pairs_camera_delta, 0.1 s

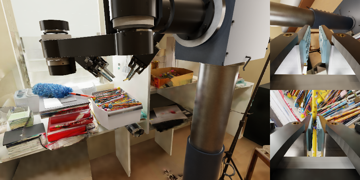R -29 -69 816, -54 73 41, 79 61 -4, 5. L -116 -60 734, 76 64 -8, -60 75 29, 12. Camera 517, 0 -95 -33

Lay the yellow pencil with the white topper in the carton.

R: position x=+40 y=+5 z=+2 rotation rx=-1.5 ry=-3.2 rz=-7.4 grip=-4 | L: grip=+1
